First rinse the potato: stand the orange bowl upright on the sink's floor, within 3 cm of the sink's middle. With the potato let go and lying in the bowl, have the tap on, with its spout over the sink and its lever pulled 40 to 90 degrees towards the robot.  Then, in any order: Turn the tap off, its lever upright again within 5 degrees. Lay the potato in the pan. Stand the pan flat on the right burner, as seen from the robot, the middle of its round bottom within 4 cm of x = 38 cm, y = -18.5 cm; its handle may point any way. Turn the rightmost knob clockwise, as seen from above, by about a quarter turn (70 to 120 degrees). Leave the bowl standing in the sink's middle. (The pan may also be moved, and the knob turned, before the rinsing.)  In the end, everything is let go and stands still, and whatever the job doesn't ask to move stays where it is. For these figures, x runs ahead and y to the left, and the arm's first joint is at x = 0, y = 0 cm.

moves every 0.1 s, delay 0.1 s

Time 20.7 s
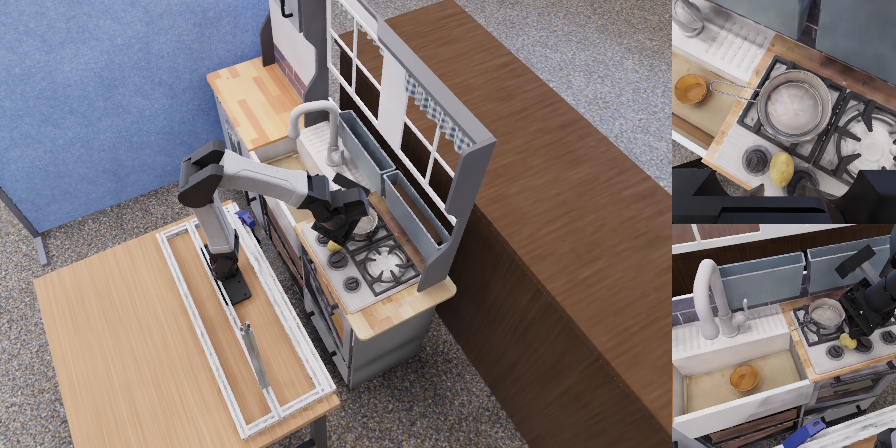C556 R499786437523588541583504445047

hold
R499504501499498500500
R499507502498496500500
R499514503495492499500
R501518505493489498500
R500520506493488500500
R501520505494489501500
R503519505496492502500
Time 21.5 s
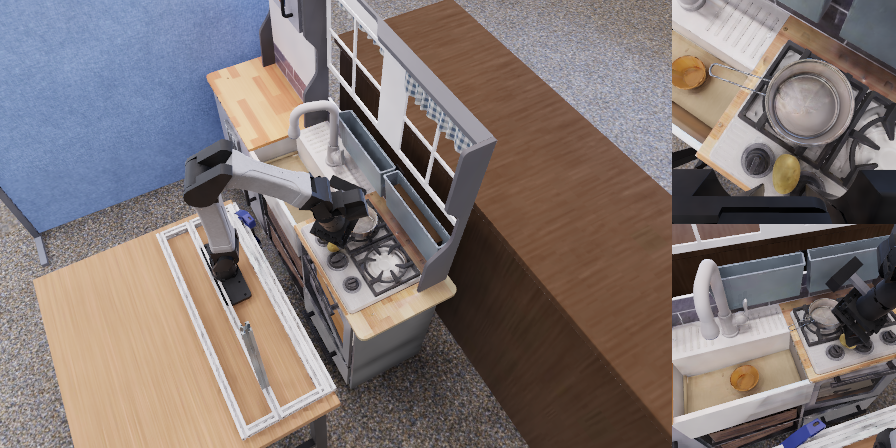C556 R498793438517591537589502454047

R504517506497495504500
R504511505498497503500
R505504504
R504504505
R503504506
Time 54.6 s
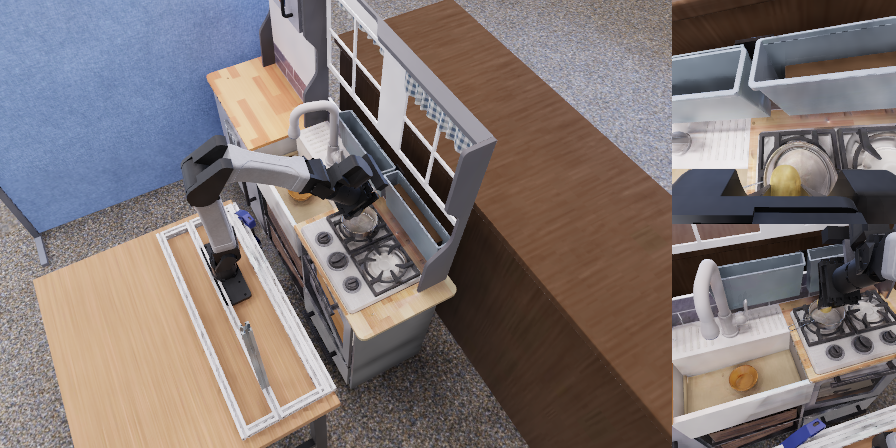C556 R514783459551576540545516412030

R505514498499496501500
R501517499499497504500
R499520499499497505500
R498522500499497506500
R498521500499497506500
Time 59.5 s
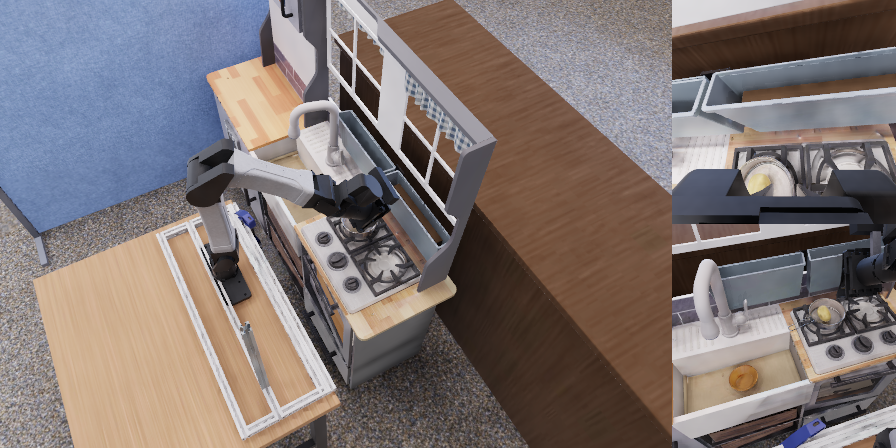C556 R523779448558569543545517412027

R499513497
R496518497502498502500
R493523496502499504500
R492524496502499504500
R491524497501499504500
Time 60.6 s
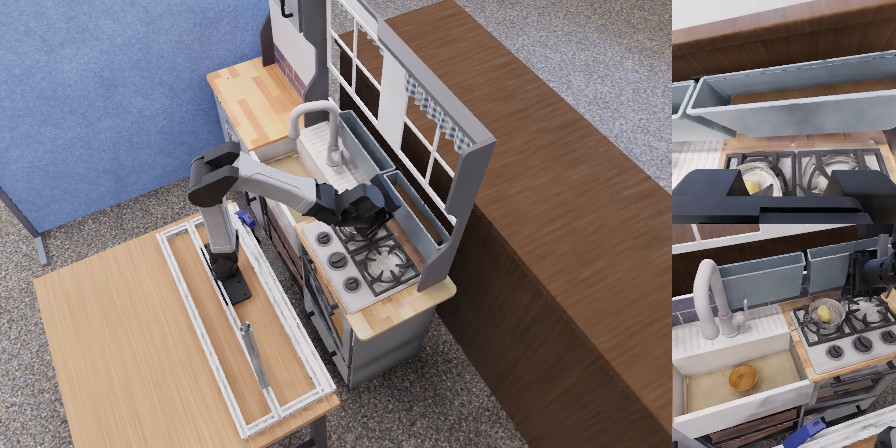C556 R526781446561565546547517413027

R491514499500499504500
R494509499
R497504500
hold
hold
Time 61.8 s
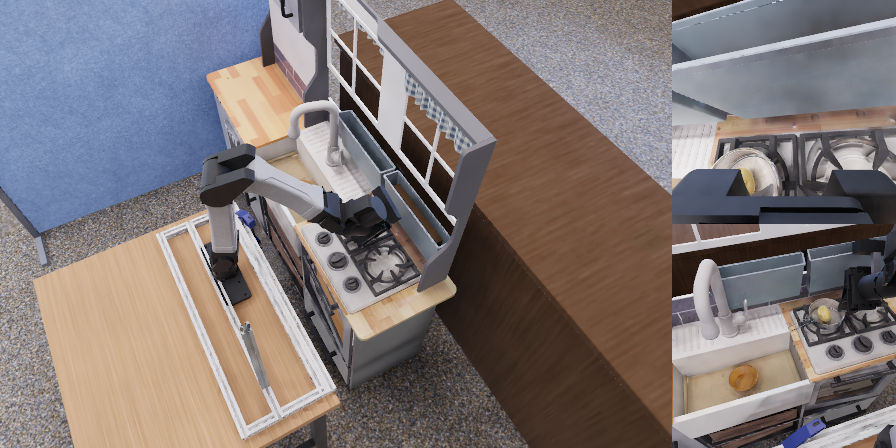C556 R522793446552572546545523414027

R501498505
R502497505
R502497505
R502497505500499499474
R502497505500499499474
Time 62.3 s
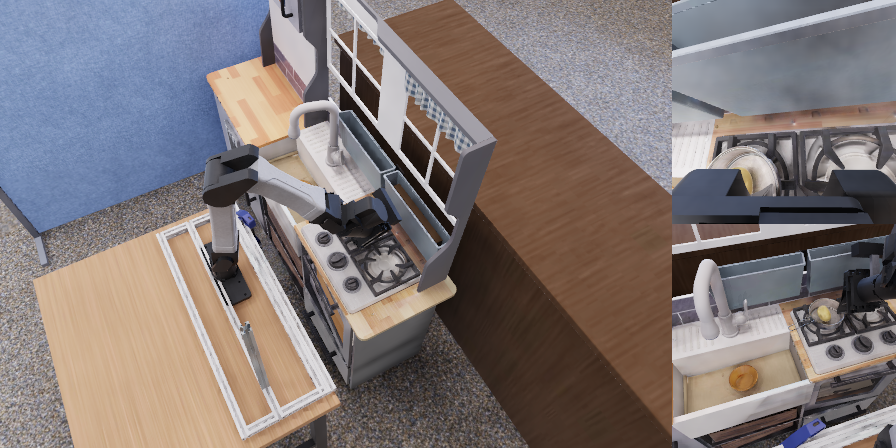C556 R522793446552572546545523414013

R502497503500499499488
R502498501
R502498500
R502498500
R502496500
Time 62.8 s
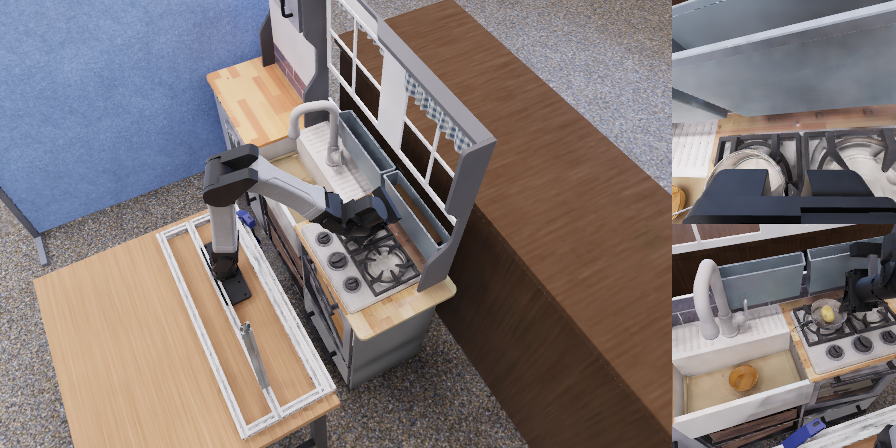C556 R522793447551572547546523414005

R503493500500500498496
R503489500500500497496
R503486500500500496496
R503478500500500493496
R503471500500500491496
R503473500500501492496
R501480499500501494496
R500489498500501497496
R500491498
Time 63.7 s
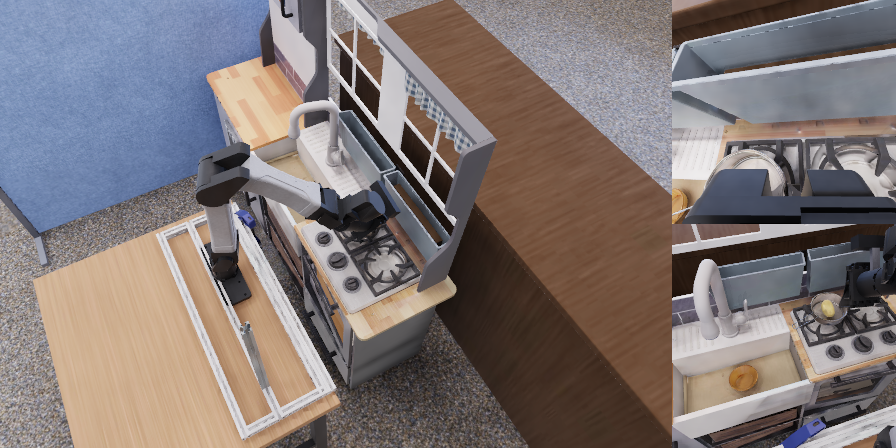C556 R522789447555569547548521415005

R500491498
R500491498
R500491498
R500494498
R499499498
R499501498
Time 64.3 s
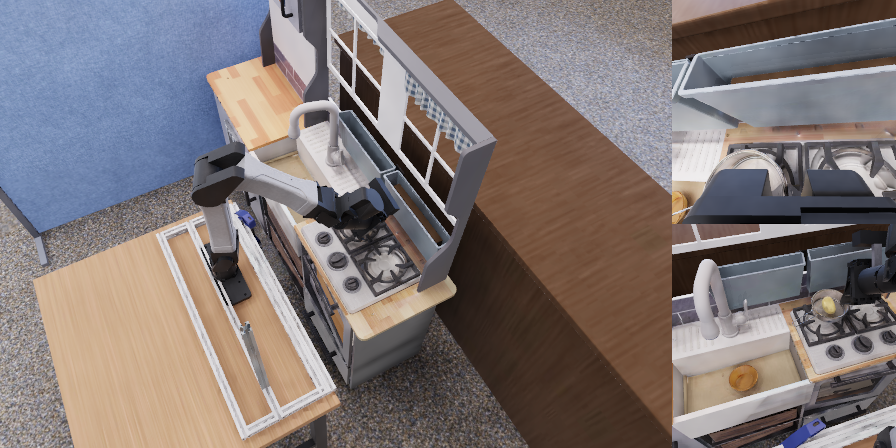C556 R523786447557567547548519414005

R498502499
R499501499
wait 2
R504501489500503500496
R508501479500505501496
R513502468500508501496
R519501461500509501496
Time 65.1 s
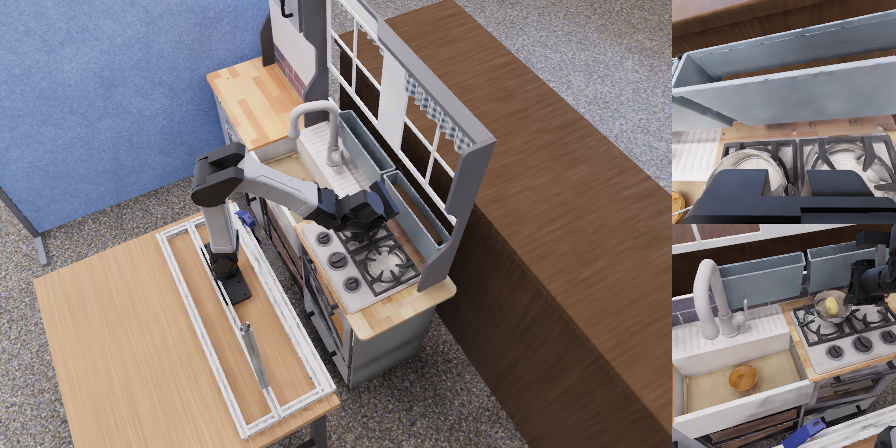C556 R523786442558569544543520412005

R524500460500509500496
R521500474501505500496
R521500474501505500496
R522501472501506500496
R524501467501507500496
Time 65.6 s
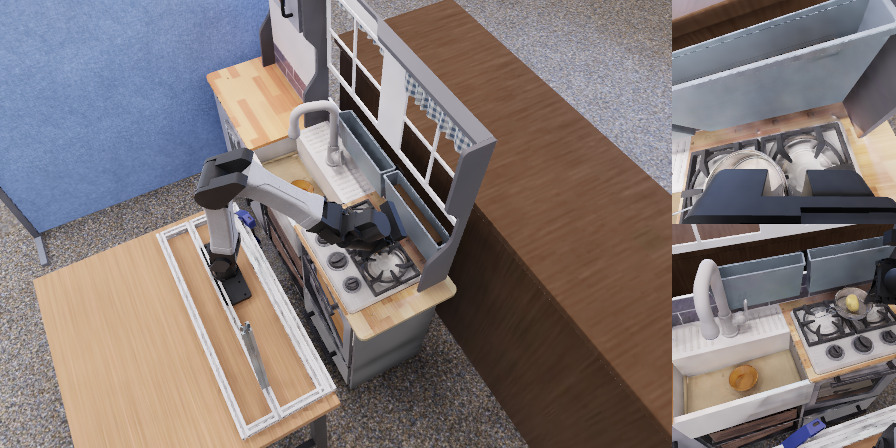C556 R529787429562570536530521407005

R521501471501506500496
R519502477501506500496
R517504481501507500496
R516505483501508500496
R515504486500507500496
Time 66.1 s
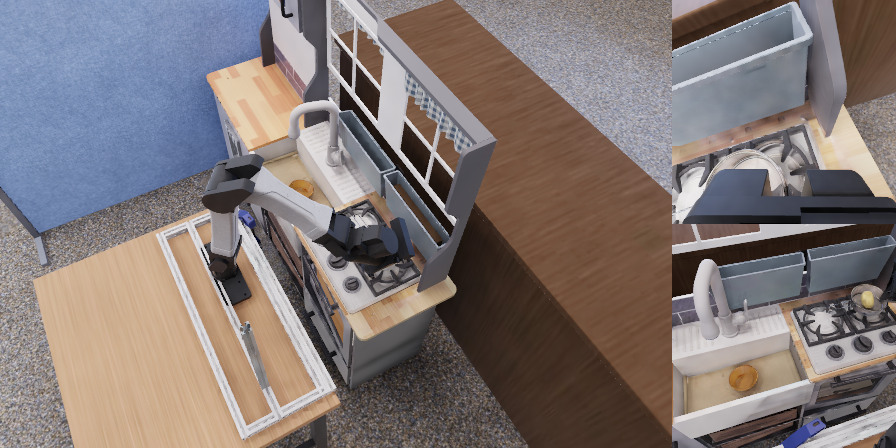C556 R532788420564570530521522405005

R514505489500505500496
R513507492500503500496
R513509493500503500496
R513510493
R512510494501503501496
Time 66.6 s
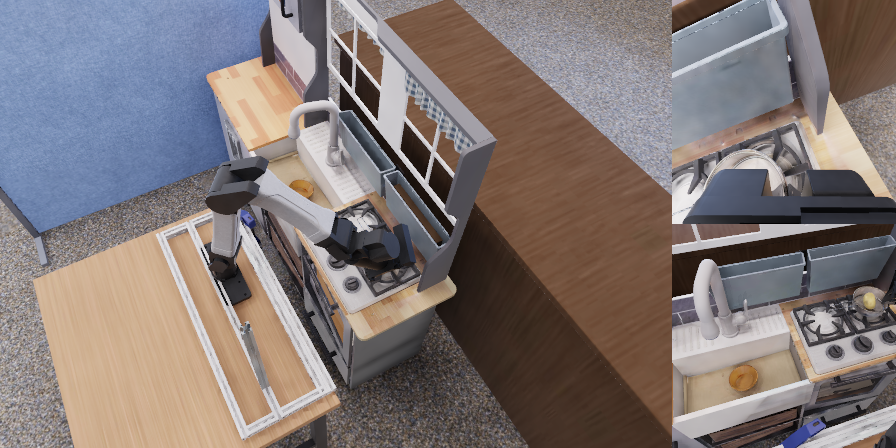C556 R534790418565571527517522404005

R510511494
R510508495
R510505494
R510503495
R510503495
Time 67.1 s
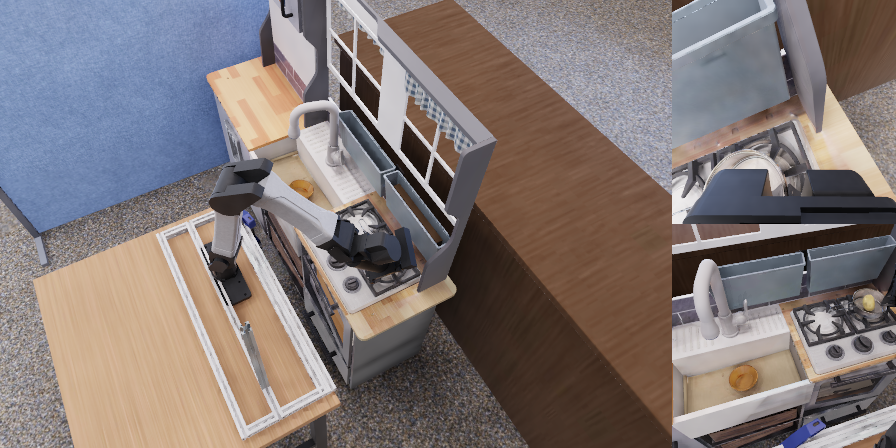C556 R533792418564572527515523404005

R510503495
R510503495
R508502495
R507499497
R504499499
R502499500
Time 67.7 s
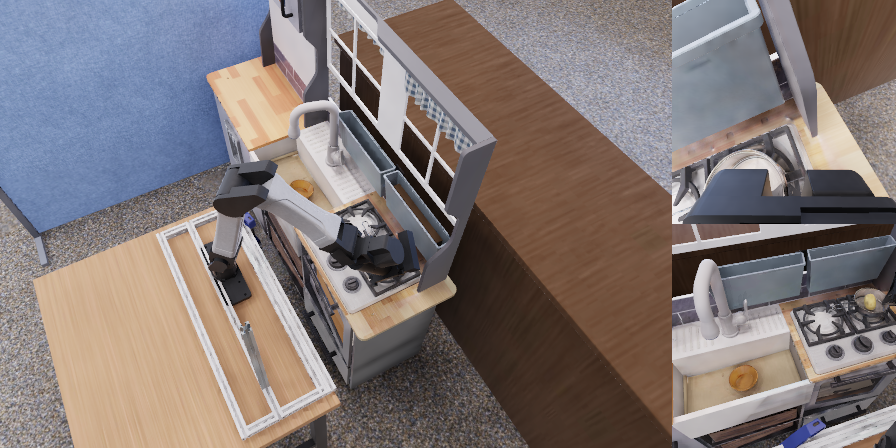C556 R536793417564572527515523404005

hold
hold
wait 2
R500500500500500500520
R500500500500500500520
R500500500500500500517
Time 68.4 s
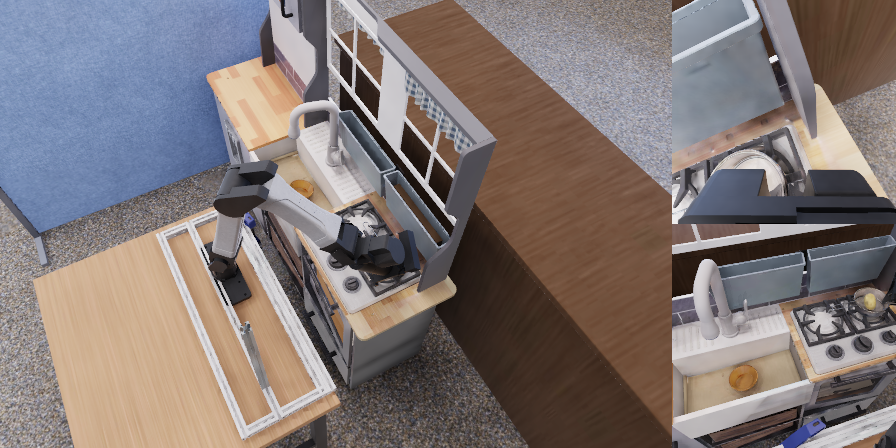C556 R536793417565571527515523404027

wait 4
R499498500
R499496499499500499500
R500490498499501497500
R500484496499501496500
R500474494498501495500
R499464492497501494500
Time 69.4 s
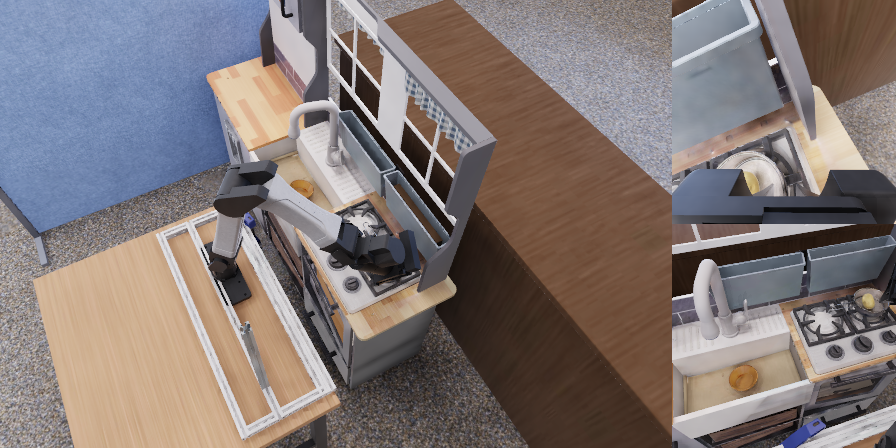C556 R536792416565571526514522404025

R498462493494498498500
R497465494492495502500
R490475494488491507500
R483483495486489510500
R478492494484487512500
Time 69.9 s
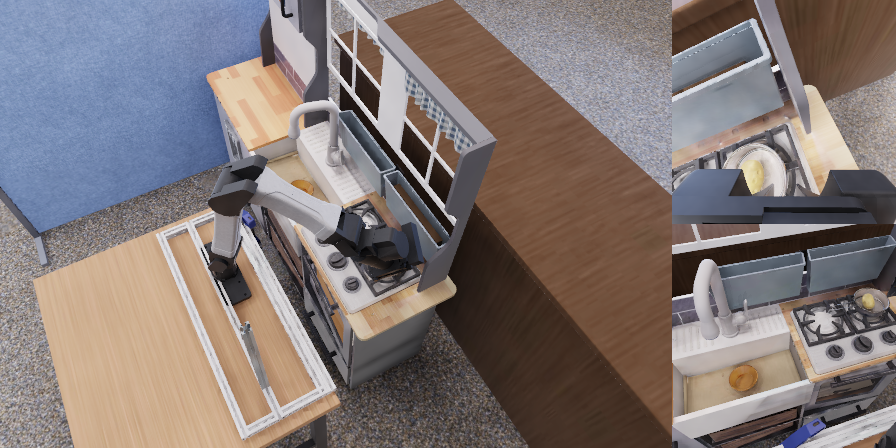C556 R532783414556579524516518403025

R477498497484486513500
R476504499484485514506
R475509499484485516506
R473512498484485517505
R473512497484485517500
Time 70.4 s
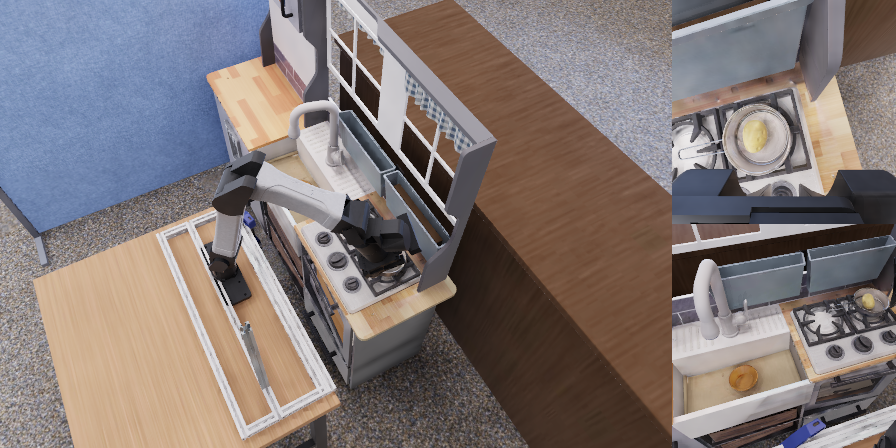C556 R520784413533593517528508404031

R474513496484485517500
R476514496485485516500
R484510496488488511500
R489511497489489510500
R491512498490490510500
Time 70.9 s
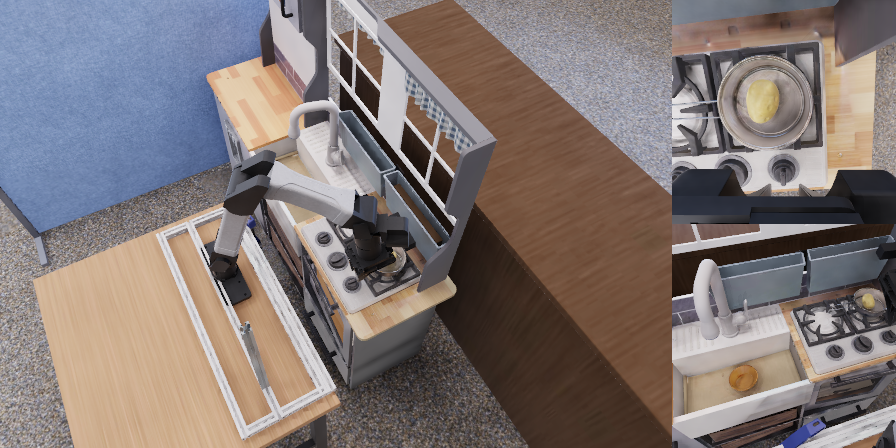C556 R512789412513599506540500409031

R492511499492492509500
R494510500495494507500
R497508499497495505500
R497508501498496505500
R497508502499496505500
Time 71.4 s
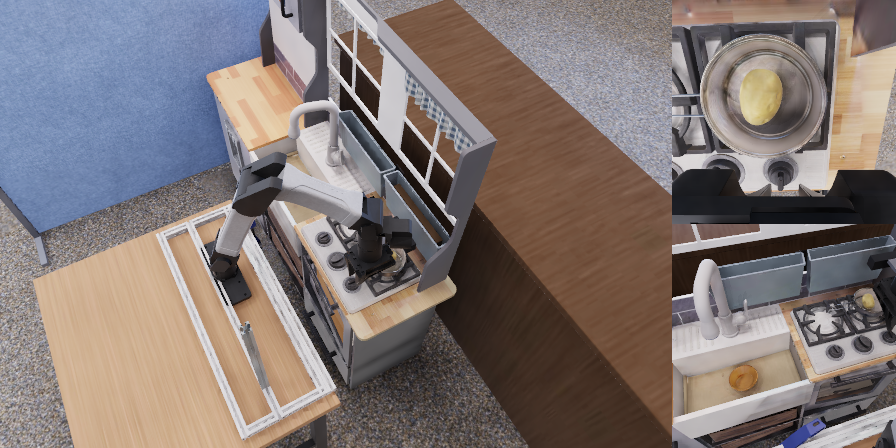C556 R512794411505600501544499410031

R497508502499496504500
R497508503499496504500
R496507503499496504500
R496504503499496504500
R497502503499496503500
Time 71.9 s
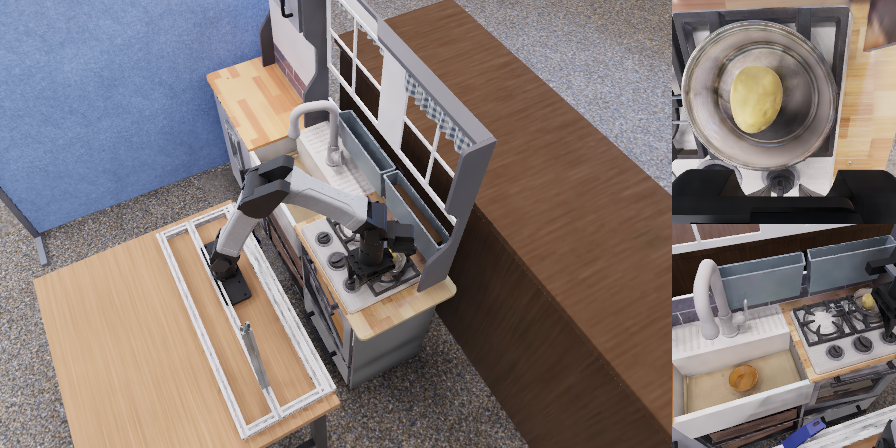C556 R511797411502600501545500411031

R498500503499497502500
R497500503499497502500
R497500503499497502500
R497500503499496502500
R498500503499497501500
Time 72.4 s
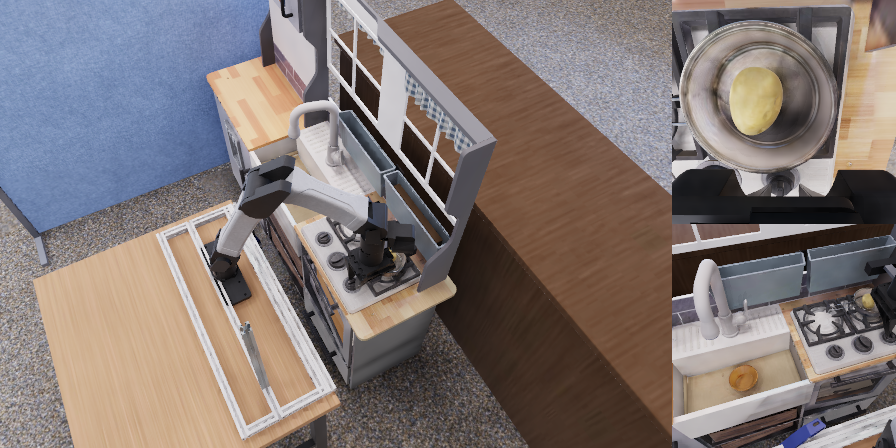C556 R511797412501600500546500411031

R498500502
hold
R498501500
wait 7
R498501500501500501495
R498501500501500501495
